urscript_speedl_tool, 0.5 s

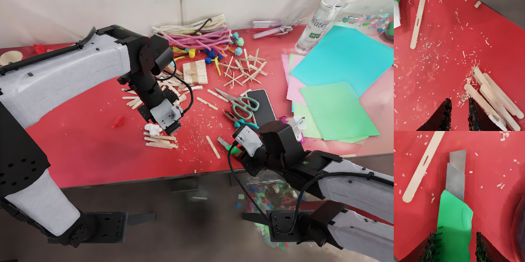R 130 560 167, -44 82 37, 67 2 74, 34. L -83 469 228, 31 91 -28, -78 8 -62, 17. Camera 582, -1 91 40, 100 1 0

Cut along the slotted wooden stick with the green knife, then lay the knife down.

speedl(in_tool([-0.015, -0.002, 0.018, 0.02, -0.10, 0.01]), a=5) # right
rq_move(255) # right
speedl(in_tool([0.001, -0.001, -0.002, 0.00, -0.01, 0.01]), a=5) # left
rq_move(206) # left
